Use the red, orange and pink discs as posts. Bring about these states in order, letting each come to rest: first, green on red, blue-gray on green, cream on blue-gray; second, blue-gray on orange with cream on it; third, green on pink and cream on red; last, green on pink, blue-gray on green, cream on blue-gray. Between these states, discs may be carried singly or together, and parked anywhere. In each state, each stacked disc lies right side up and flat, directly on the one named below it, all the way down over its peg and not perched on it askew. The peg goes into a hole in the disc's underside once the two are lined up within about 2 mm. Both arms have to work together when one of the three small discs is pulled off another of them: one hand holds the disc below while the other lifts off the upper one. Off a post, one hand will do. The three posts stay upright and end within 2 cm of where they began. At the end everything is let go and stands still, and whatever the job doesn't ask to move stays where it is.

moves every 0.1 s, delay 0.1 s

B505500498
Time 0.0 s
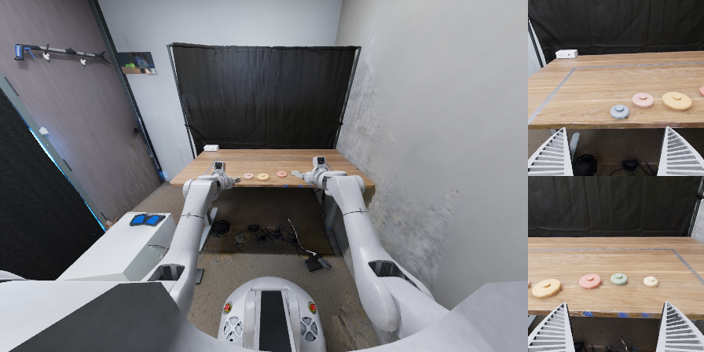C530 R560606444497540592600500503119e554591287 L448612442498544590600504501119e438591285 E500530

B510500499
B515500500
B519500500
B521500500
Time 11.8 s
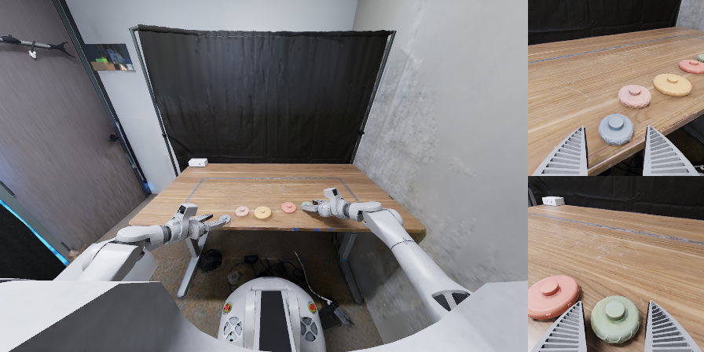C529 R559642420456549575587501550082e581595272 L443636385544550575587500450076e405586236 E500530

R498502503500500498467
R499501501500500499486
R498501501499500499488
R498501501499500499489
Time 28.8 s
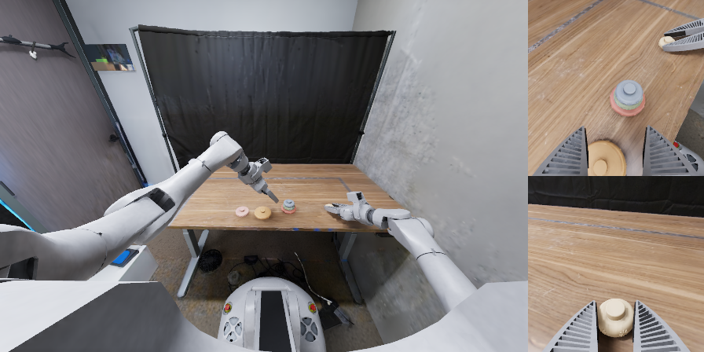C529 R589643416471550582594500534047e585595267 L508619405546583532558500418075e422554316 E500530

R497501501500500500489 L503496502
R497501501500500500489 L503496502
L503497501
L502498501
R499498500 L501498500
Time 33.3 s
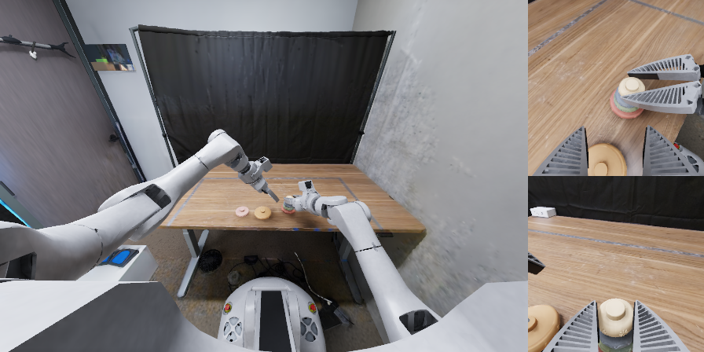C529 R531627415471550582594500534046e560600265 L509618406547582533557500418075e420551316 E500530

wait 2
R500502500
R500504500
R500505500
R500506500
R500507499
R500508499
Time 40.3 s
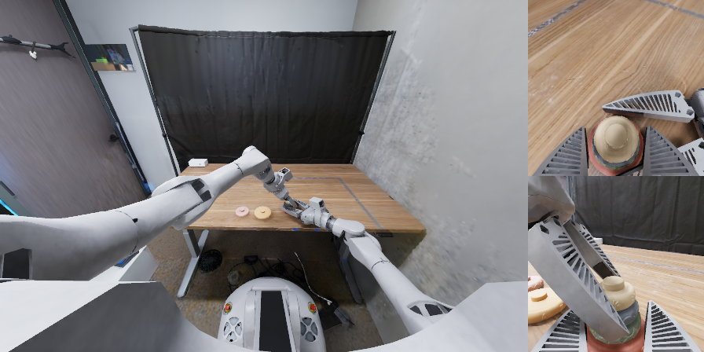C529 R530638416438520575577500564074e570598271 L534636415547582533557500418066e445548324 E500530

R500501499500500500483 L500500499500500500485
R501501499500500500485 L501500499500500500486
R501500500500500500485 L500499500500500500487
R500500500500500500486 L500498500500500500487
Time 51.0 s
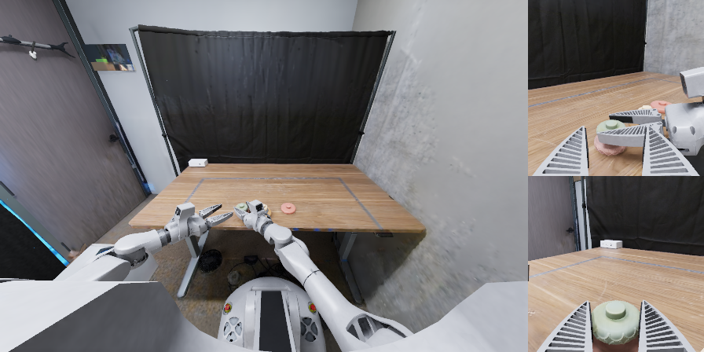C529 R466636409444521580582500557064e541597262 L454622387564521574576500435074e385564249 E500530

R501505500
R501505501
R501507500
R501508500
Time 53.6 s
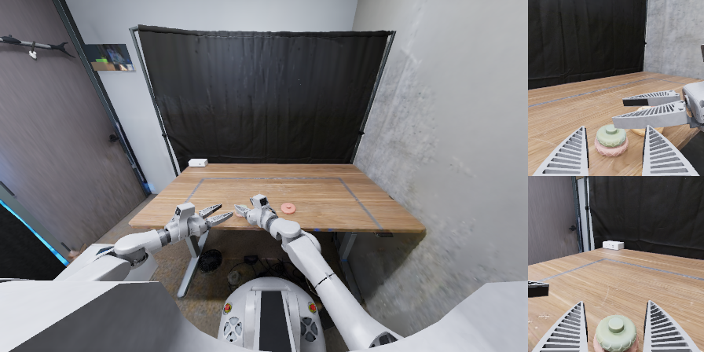C529 R472624402443527578580500559078e547599256 L454622387564521574576500435074e386565249 E500530

R533491504486490484500 L517506505
R537495506485490483500 L529510509
R537493507485491483500 L538512513
R535493507486490482494 L547513516
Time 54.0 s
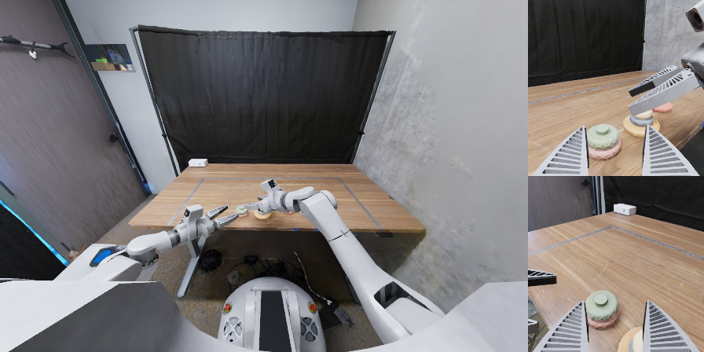C529 R484623401442556560571498571076e557595276 L463626388564521574576499435074e388569252 E500530

R535493507486490483494 L551513519
R532493510488492485500 L545512518
R525493510490493487500 L538510517
R517498509495496493500 L527508513
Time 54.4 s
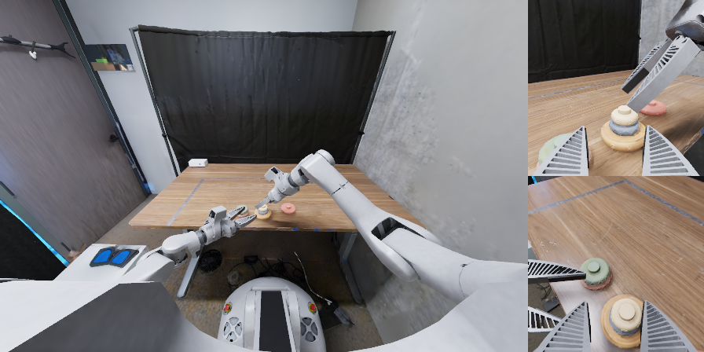C529 R495625401450579537559500580070e567581301 L483632394564521574576499435074e396578258 E500530

R513502509499499497500 L518505510
R504505502 L508503505
L502503502
R497499500 L499503501
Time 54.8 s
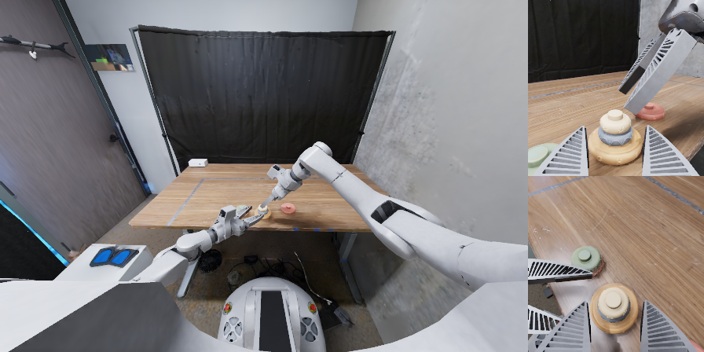C529 R500626403454582533558500581070e570575306 L489633396564520574576499435074e401582262 E500530

R496499499 L499503500
R496499499 L499503500
R497499499 L499503500
L499502500
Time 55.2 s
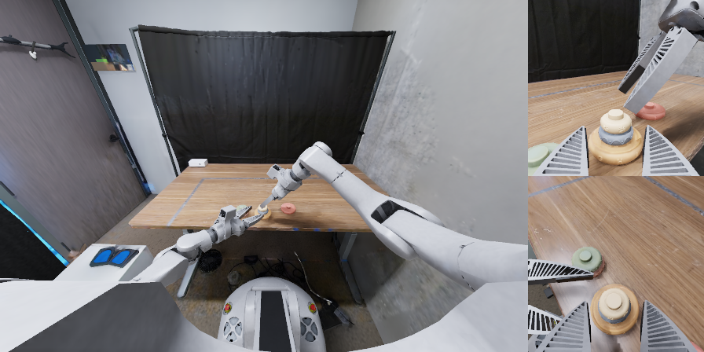C529 R500625403454582533558500582070e570575307 L489634397564520574576499435074e401582262 E500530

hold
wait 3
L503502504
L506504508
R497505502 L511505513
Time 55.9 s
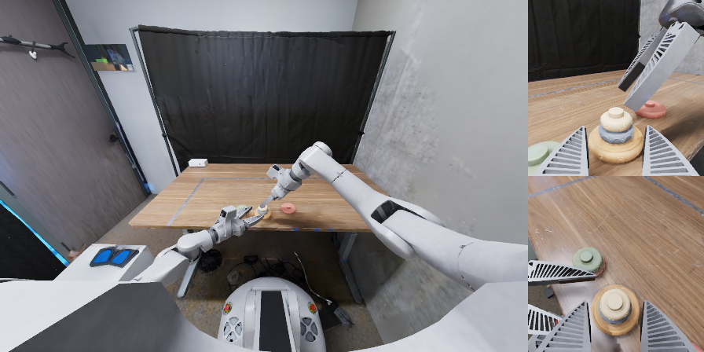C529 R499625403453582533558500582070e569575306 L490635398564521574576500435074e402583264 E500530

R494510504 L514505516
R493515505 L513503515
R492518506 L511501513
R494517505 L510501511
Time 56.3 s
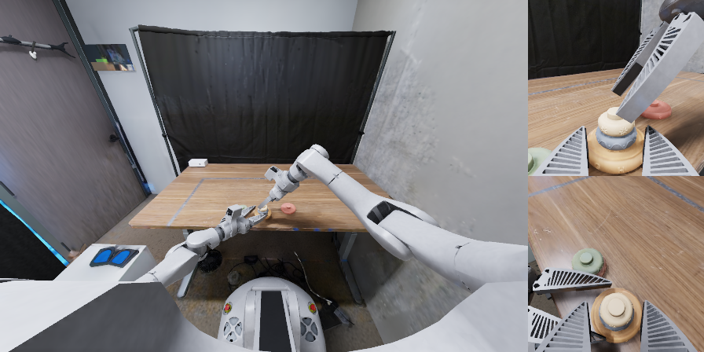C529 R497629404453582533557500582070e567576306 L494638403563522574576500435074e406585268 E500530

R496514505 L509500510
R498512504 L508499508
R499510503 L506498506
R501508503 L505498504
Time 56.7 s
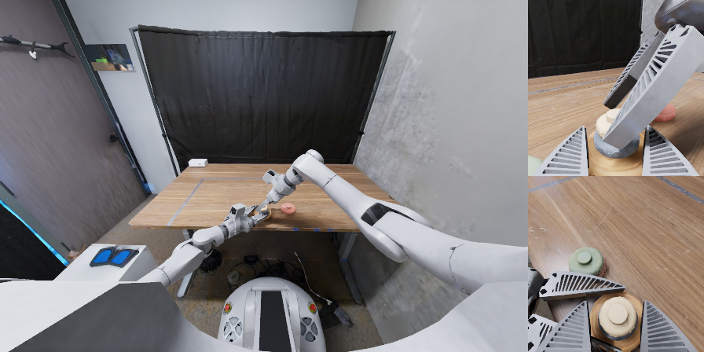C529 R494634405452582533557500582070e564576306 L497639406563522574576500435074e409586272 E500530

R502506502 L504498503
R502505502 L503498501
R503504502 L502497500
R503503502 L502498500
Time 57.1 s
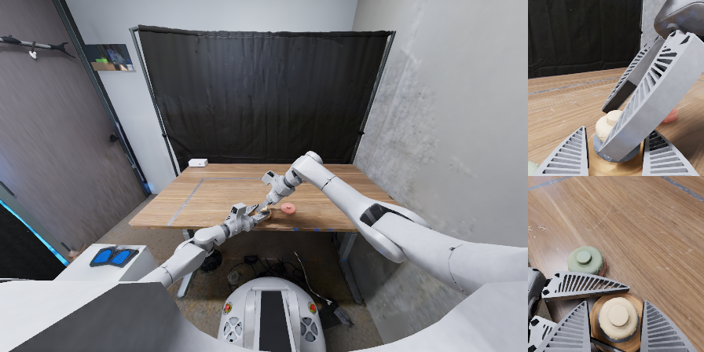C529 R493635405452582533557500582070e564577306 L498639407563521574576500435074e410586273 E500530

R503502502 L502498500
R503503502 L502498500
R502502501
hold
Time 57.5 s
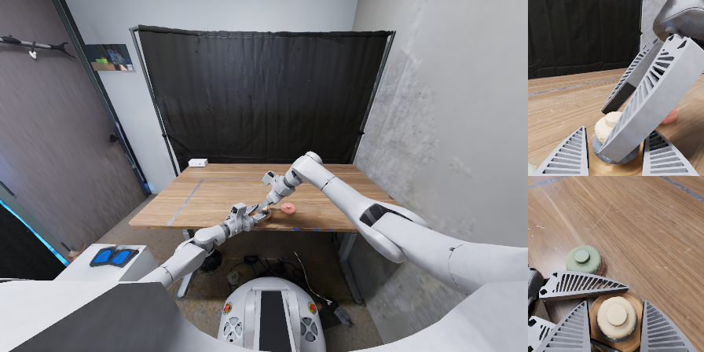C529 R494635406453582533557500582070e564577306 L498639407563521574576500435074e410586273 E500530

hold
hold
R501501500500500500465 L500500500500499500468
R501501500500500500465 L500499500500499500468
R500500500500500500485 L500500499500500500482
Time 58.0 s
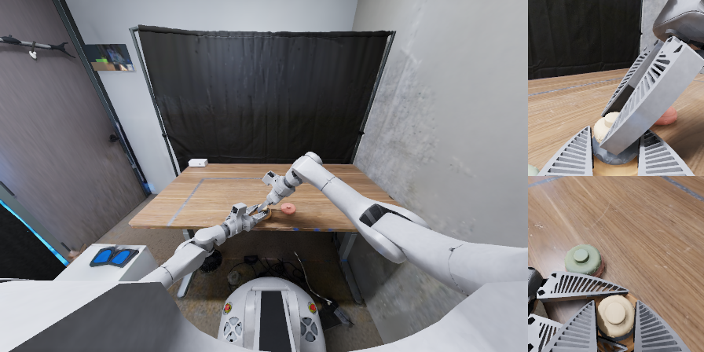C529 R494635406453582533557500582049e564577306 L498639407563521575576500435060e410586273 E500530

R500500500500500500488 L500500499500500500484
R500499500500500500489 L500500500500500500485
R500497500500500500489 L500500500500500500485
R500496500
R500494500
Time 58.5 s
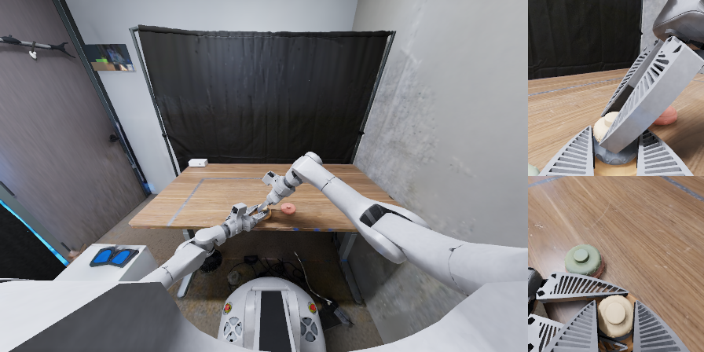C529 R494635406453582533557499582047e564577306 L498639407563521575576500435057e410586272 E500530

R500492500
R500491500
R501485500
R503479499
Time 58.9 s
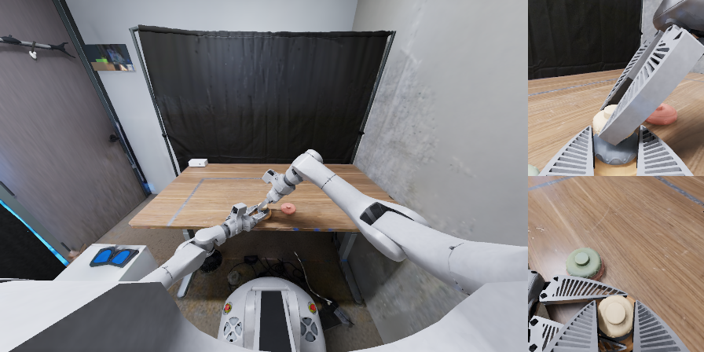C529 R494632406453582533557499582047e565576306 L498639407563521575576500435057e410586272 E500530

R519484502
R534493503
R550499506
R557502508
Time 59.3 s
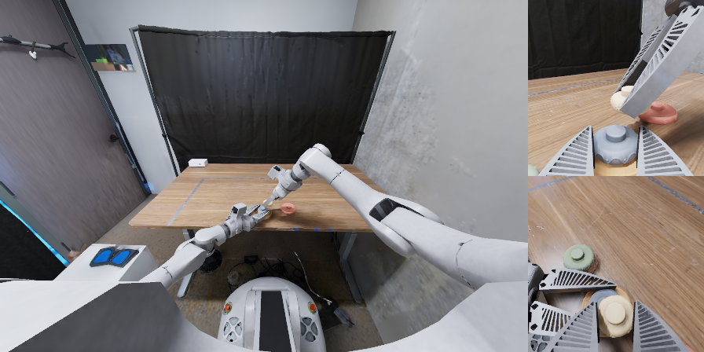C529 R506628407453582533557499582047e573574307 L498639407563521575576500435057e410586272 E500530

R559505507
R558505507
R550505506
R541505505
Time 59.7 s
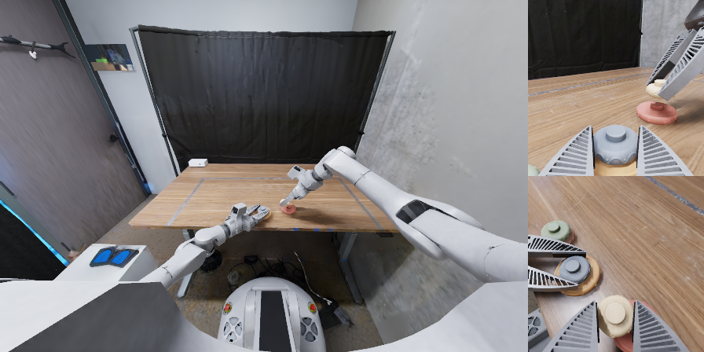C529 R526630409454582533557499582046e584573304 L498639407563521575576500435057e410586272 E500530

R525508502
R513511501
R503507500
hold
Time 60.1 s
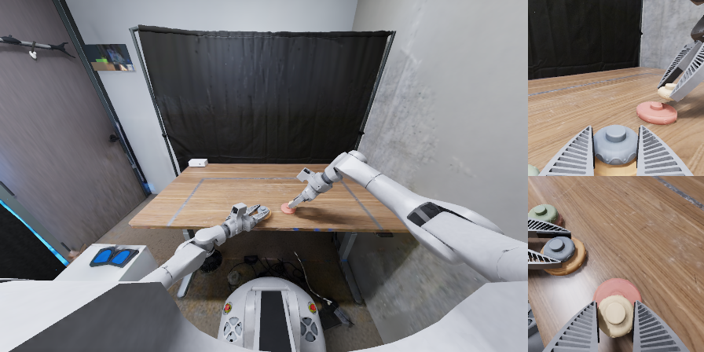C529 R535634410454582533557499582046e588573303 L498639407563521575576500435057e410586272 E500530

R500497501
R499497501
R499497501
R499498501
hold
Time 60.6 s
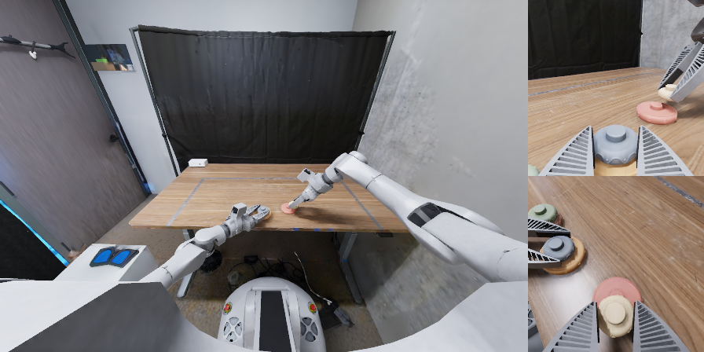C529 R535634410454582533557499582046e588573303 L498639407563521575576500435057e410586272 E500530

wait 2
R493500505
R486501511
R485505510
R489509508
